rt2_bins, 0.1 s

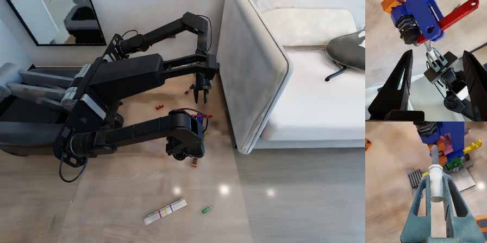R 296 -145 212, 18 86 -48, 90 -34 -27, 13. L 356 33 266, 4 -70 -71, 80 -40 44, 50. Camera 287 -663 980, -2 61 -79, 100 5 1

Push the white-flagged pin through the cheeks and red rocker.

0 133 131 128 129 105 138 255 129 128 128 127 127 128 130
